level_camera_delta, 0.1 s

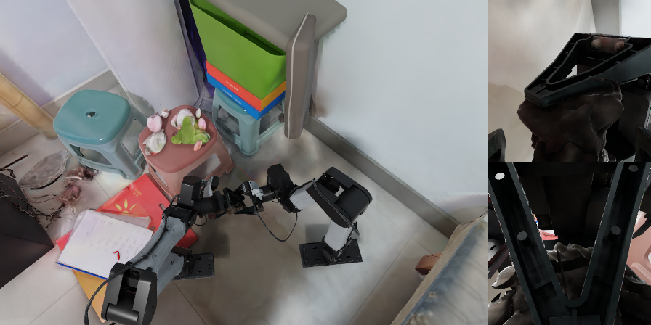R -46 881 288, -95 19 -24, -25 -2 97, 67. L -49 871 286, 83 50 25, 49 -87 10, 86. Camera 1089, -2 89 46, 100 2 0

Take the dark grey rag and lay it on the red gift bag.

R500500500500500500497 L500503501500500501499
